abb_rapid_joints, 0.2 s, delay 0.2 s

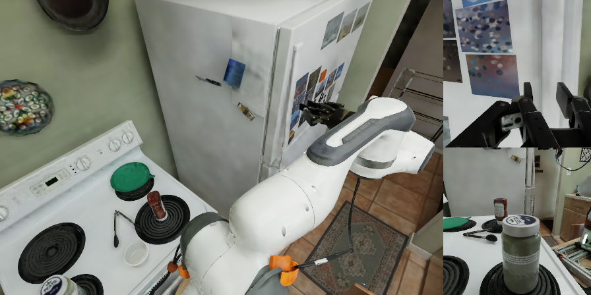R joints -53 -18 22 -113 89 94 -96, 577 6 519, 58 80 -17, -81 59 1, 33. Camera -123 -14 965, 65 30 -70, 40 -91 -2
MoveAbsJ [-52.6,-18.3,22.0,-113.1,89.1,94.5,-95.7], vmax, fine, tool0;
g_MoveTo 32.6;

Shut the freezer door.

MoveAbsJ [-54.2,-17.4,19.4,-108.7,88.4,91.4,-92.7], vmax, fine, tool0;
g_MoveTo 87.8;
